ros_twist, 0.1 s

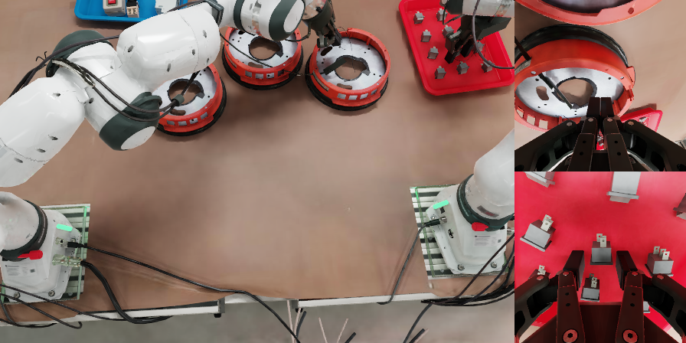R 458 -615 16, -13 -4 -99, 36 -93 -1, 38. L 470 -247 107, 8 -49 -87, 97 -16 18, 0. Camera -249 8 1085, 34 -2 -94, -7 -100 0

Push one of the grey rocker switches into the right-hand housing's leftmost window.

right_twist: {linear: {x: -0.002, y: -0.003, z: 0.019}, angular: {x: 0.00, y: 0.00, z: 0.00}}
right_gripper: {position: 0.038}
left_twist: {linear: {x: 0.000, y: 0.000, z: 0.000}, angular: {x: 0.00, y: 0.00, z: 0.00}}
left_gripper: {position: 0.000}
